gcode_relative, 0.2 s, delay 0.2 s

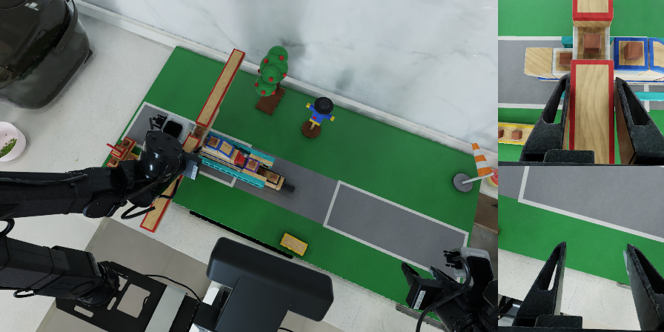R 251 -304 203, 51 11 -85, 21 -98 0, 49. L 335 219 180, 74 -1 -67, -5 -100 -4, 31. Camera 179 19 740, 27 10 -96, 35 -94 0

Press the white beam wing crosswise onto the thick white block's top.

T1 G91 G1 X0.0 Y0.0 Z0.0 A0.0 B0.0 C0.0 S49.1
T2 G91 G1 X1.1 Y0.6 Z-5.6 A-0.1 B-0.1 C0.1 S0.0
